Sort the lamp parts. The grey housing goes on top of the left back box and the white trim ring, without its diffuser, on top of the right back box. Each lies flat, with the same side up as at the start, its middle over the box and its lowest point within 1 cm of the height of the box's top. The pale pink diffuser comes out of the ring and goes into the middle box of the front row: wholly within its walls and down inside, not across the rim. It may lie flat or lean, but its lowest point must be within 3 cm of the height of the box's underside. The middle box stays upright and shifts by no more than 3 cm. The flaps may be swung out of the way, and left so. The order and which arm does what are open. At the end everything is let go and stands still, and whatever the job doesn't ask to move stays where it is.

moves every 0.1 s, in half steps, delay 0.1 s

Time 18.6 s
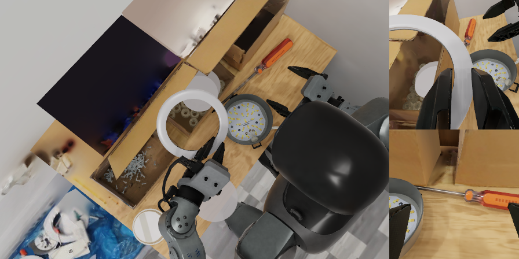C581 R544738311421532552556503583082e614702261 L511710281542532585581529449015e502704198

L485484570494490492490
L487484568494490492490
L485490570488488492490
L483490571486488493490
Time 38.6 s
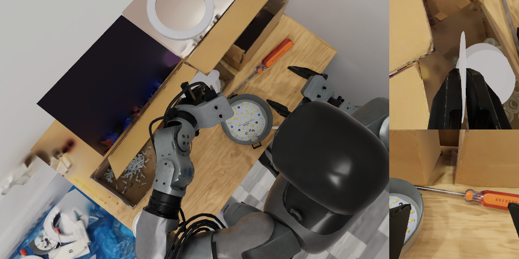C581 R544738311421532552556503583082e614702261 L505726307532562572541560431004e483702228

L489500506507500512497
L489500506506498511514
L488498505502500509511
L489488506504500507507
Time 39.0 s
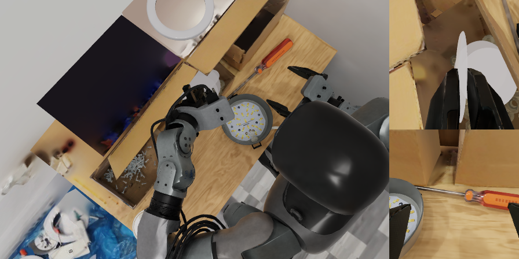C581 R544738311421532552556503583082e614702261 L505729307530562572539561431014e483702228

L491482508505500506500
L492482509506500508500
L492482509506500508500
L490476503508500506500
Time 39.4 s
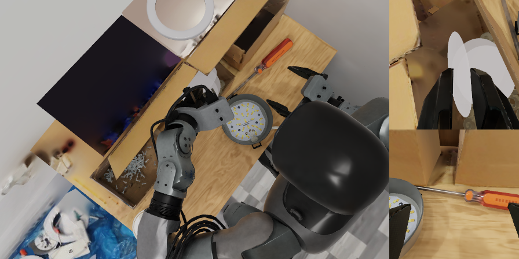C581 R544738311421532552556503583082e614702261 L505729307530563572539561431014e483702227

L486470496508502506500
L483458486507502505500
L486448480507502505500
L495444473504504502500
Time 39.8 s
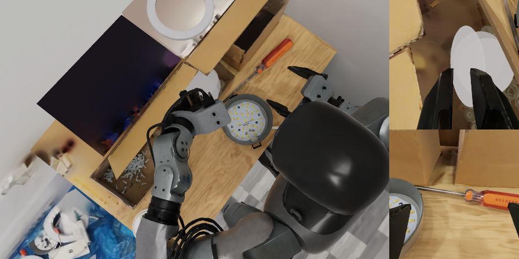C581 R544738311421532552556503583082e614702261 L503727304528563572539561431014e483701225

L503444469503506497500
L520458468498510491500
L537470469493514485500
L558496467485518479510
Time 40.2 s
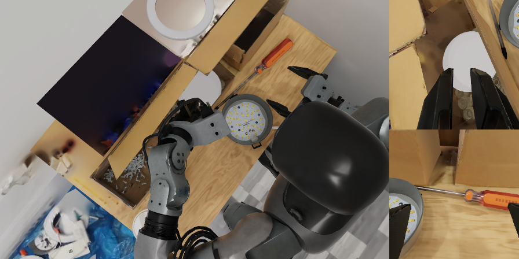C581 R544738311421532552556503583082e614702261 L504722297533564569540557428014e483697220

L569516464477520472510
L584542457469522466517
L595556452465524461512
L591558453465522464510
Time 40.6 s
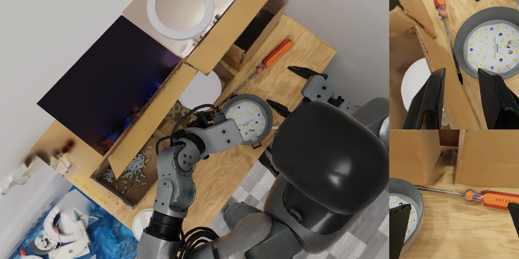C581 R544738311421532552556503583082e614702261 L519728289556565551540533414033e484700220

L581552456468522467505
L564540465474518475500
L551534471478514479500
L535522479487510487500
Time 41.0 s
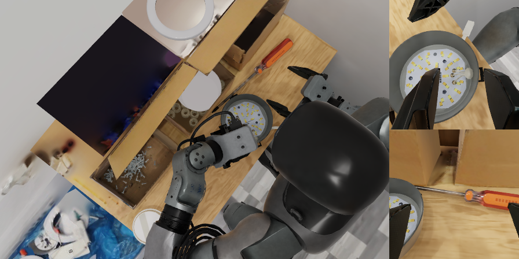C581 R544738311421532552556503583082e614702261 L531736282571561534535511407037e486706222

L523514486491508492500
L507504496
Le504510505
L497496505e504506502
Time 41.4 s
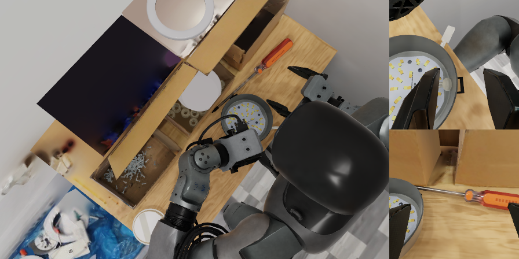C581 R544738311421532552556503583082e614702261 L536739279577558527532501405037e487709222

L494496508504500505500
L492494509505500506500
L494494508505502503500
L495494507505502503500
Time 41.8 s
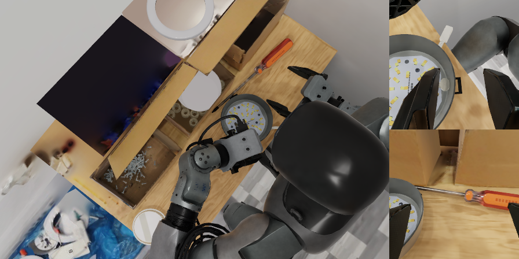C581 R544738311421532552556503583082e614702261 L536739279577558527532501405037e488709222

L495494507507502505500
L495494509507502505500
L496492508507502505500
L495492507505502503500
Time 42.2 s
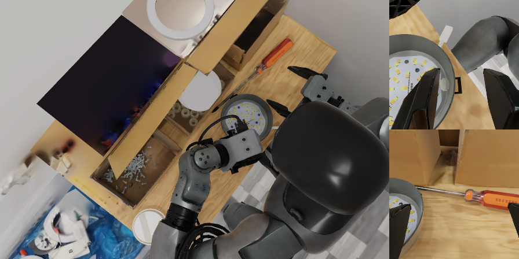C581 R544738311421532552556503583082e614702261 L536739279577558527532501405037e488710222

L494494508505502503500
L494494508505500503500
L494494508504500505500
L495492507507502505500
L495494507507502505500
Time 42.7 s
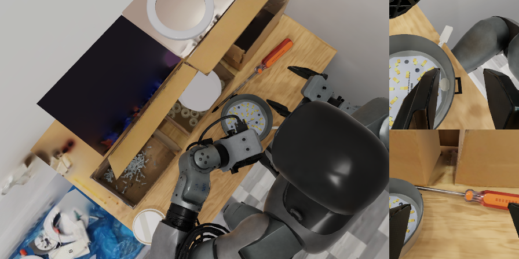C581 R544738311421532552556503583082e614702261 L536739279577558527532501405037e488710222

L494492508507502505500
L495492509505502503500
L494494508505502503500
L494494508507502505500
L494494508507502505500
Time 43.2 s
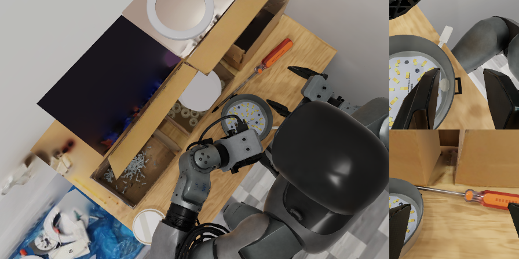C581 R544738311421532552556503583082e614702261 L536739279577558527532501405037e488710222

L495494507504502505500
L495494507504502505500
L495494507504500505500
L495492507505502503500
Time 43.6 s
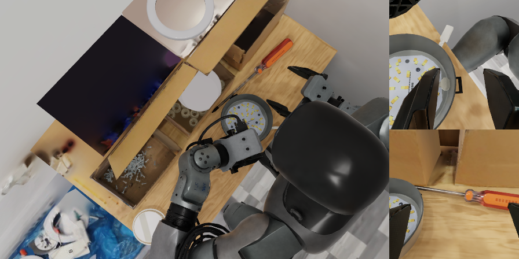C581 R544738311421532552556503583082e614702261 L536739279577558527532501405037e488710222

L496492508507502505500
L495494507507502505500
L494494508507502505500
L497498515505502503500
L498504525505502503500
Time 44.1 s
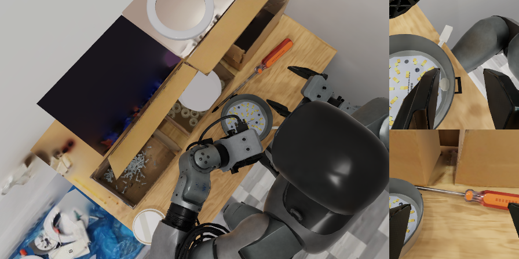C581 R544738311421532552556503583082e614702261 L536739279577558527532501405037e488710223

L496518524505502503500
L494528515505500506500
L494528508505502506500
L494524508505502506500
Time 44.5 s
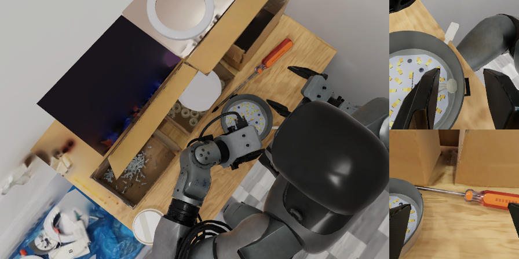C581 R544738311421532552556503583082e614702261 L536744281577558527532501405037e489712224

L494512508505502503500
L495504507505502503500
L496496508505502503463
L496496508505502503463
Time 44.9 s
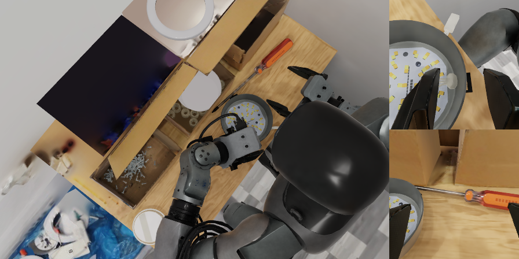C581 R544738311421532552556503583082e614702261 L536746281577558527532501405024e490713224

L496494508505502503477
L495496507505502503494
L495496507504502505494
L495496507504502505494
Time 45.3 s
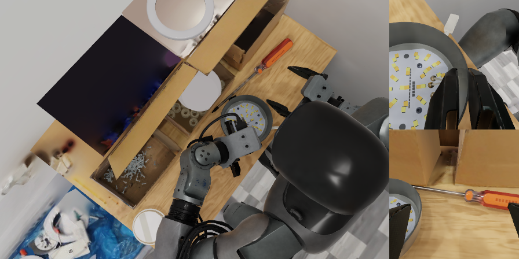C581 R544738311421532552556503583082e614702261 L536746281577558527532501405007e490713224

L491488502504502505494
L488478495504502505494
L483464486505502503494
L483452480507502502494
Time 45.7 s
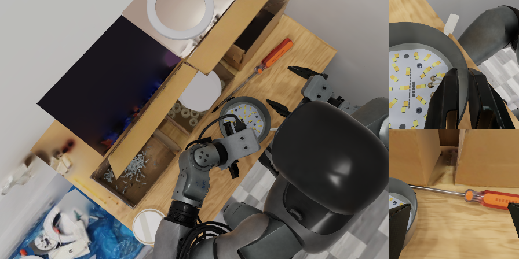C581 R544738311421532552556503583082e614702261 L535745280576560527533501406007e489712223

L490452485507502499494
L492458491507504499494
L497472500506504501494
L497482503507502502494
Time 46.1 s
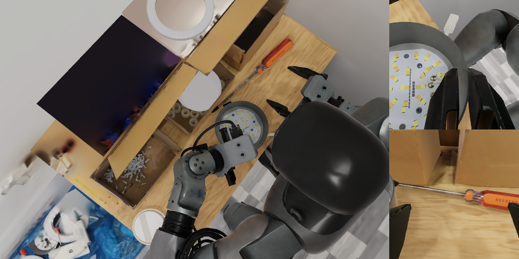C581 R544738311421532552556503583082e614702261 L533740276576559527533501406007e488708219

L499488506507502502494
L498488507507502502494
L498488507507502502494
L498488507507502502494
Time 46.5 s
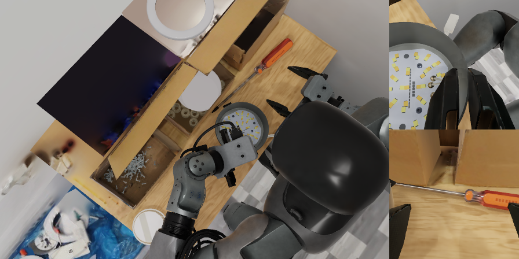C581 R544738311421532552556503583082e614702261 L533739276576559527533501405007e488707218

L498490507507502502494
L499490508506502501494
L498490507504502502494
L496490508505502503494
L496490508505502503494
L496490508507502502494
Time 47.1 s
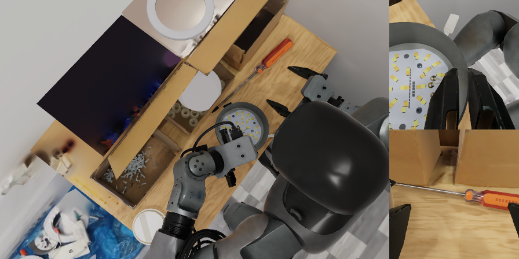C581 R544738311421532552556503583082e614702261 L533739276576559527533501406007e488707218

L498490507507502502494
L496490508507502502494
L496490508505502503494
L496490508505502503494
L496490508505502503494
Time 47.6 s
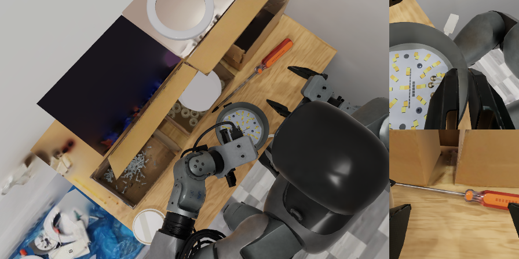C581 R544738311421532552556503583082e614702261 L533739276576559527533501405007e488707218

L498490507507502502494
L498490507507504502494
L498492507
L498494507
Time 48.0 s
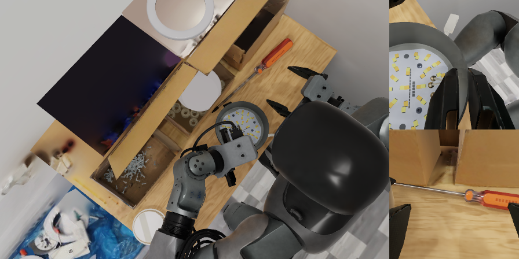C581 R544738311421532552556503583082e614702261 L533738276576559527532502405007e488707218

L497494505
L497494505
L497494505
L497494505
L497484500
L498472494504500502494
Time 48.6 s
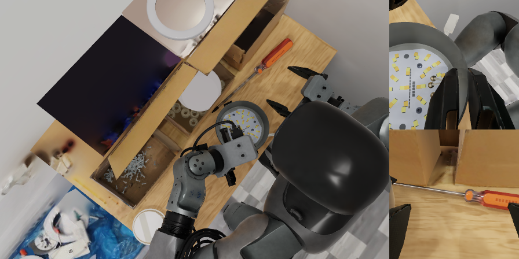C581 R544738311421532552556503583082e614702261 L533738276576559527532503405007e487706218

L500446484503498500494
L503426479503496497494
L503414487506492498494
L503410500506492498494
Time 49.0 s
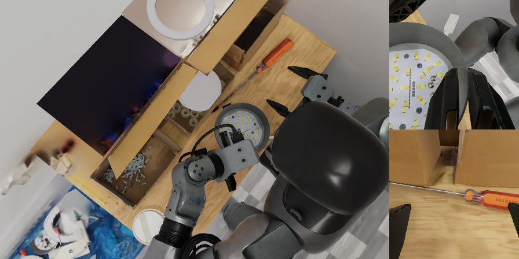C581 R544738311421532552556503583082e614702261 L532730273575559529534503406007e486701216

L489414522507486499494
L478422536507482499494
L449428558506466501494
L423428577506454501494
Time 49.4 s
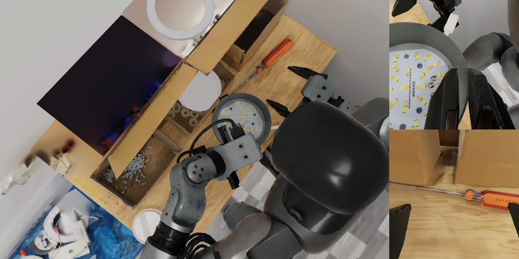C581 R544738311421532552556503583082e614702261 L531715277573558537541508409007e483694216

L394430585504440502494
L379432582506434501494
L363446580503426500494
L355458576502424499494e491496536
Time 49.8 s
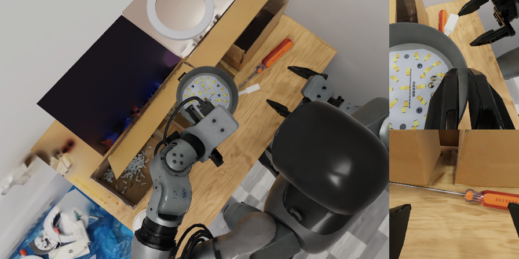C581 R544738311421532552556503583082e614702261 L511703292552558563571512431007e481689222

L349474571500422497494e492506543
L342484566499420498494
L344492559498424501494
L360500551498432501494
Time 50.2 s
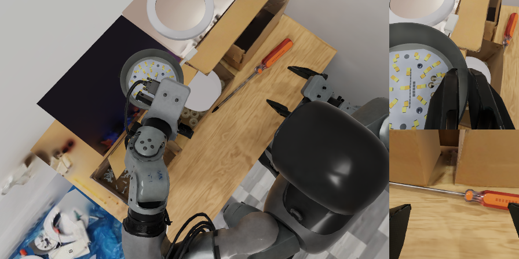C581 R544738311421532552556503583082e614702261 L491701303526558577592509462007e480689228

L384514536497444500494
L404516528498452501494
L436522517501468504494
L464524509504484505494
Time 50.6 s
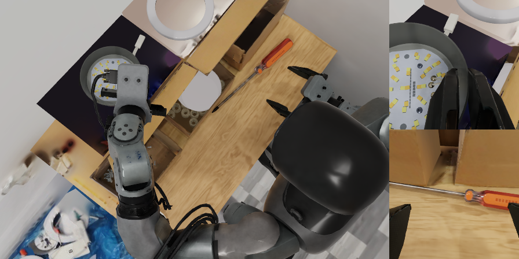C581 R544738311421532552556503583082e614702261 L472706310501561579600506494007e480691234

L480520504504494505494
L489508506505498506494
L492496506505498506494
L494492505504498505494
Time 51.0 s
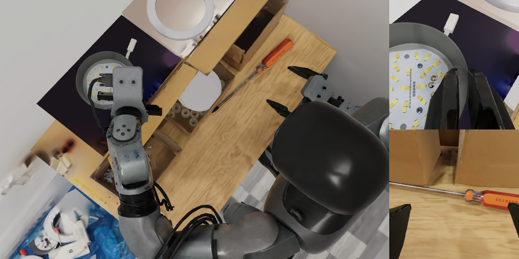C581 R544738311421532552556503583082e614702261 L471711310499561579600506496007e480694234

L494490502
L494490502
L494490502
L494490502
L494490502
L494490502
L494490502
L494488502
L494490502
L494490502
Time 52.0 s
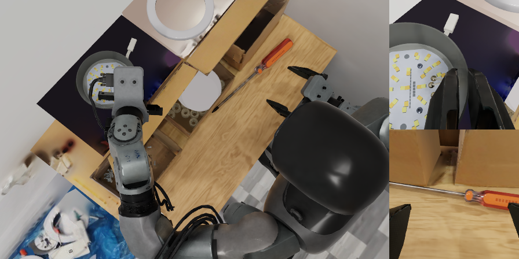C581 R544738311421532552556503583082e614702261 L471711310499560580600507496007e480694234

L494490502
L494490502
L494490502
L494490502
L496492501
L498494501
